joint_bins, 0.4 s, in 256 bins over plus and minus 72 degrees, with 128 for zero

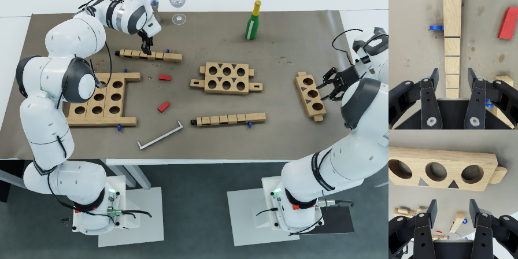R joints 4 -3 -39 -136 26 108 31, 380 -533 91, -5 57 -82, -98 -19 -7, 51. L joints -9 28 -17 -95 9 122 72, 639 198 70, 0 0 -100, -99 11 0, 52. Camera -228 -16 1160, 39 1 -92, -1 -100 -2

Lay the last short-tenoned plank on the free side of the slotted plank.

126 131 129 129 129 128 127 148 128 128 128 128 128 128 128 153
